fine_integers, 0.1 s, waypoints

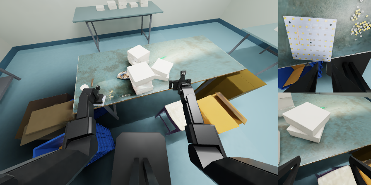R 612 -272 159, 85 -10 -52, -3 -99 13, 99. L 480 341 40, 0 2 -100, 3 -100 -2, 26. Base. Camera 217 23 672, 50 0 -87, 0 -100 0
61204,-27235,15876,26328,591,14567,9897,48023,34144,4049,-31261,-422,-23,2557,0,0,0

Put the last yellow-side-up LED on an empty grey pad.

61195,-27239,15828,26335,591,14553,9897,46922,34152,5230,-31326,-378,-110,3017,-119,48,9
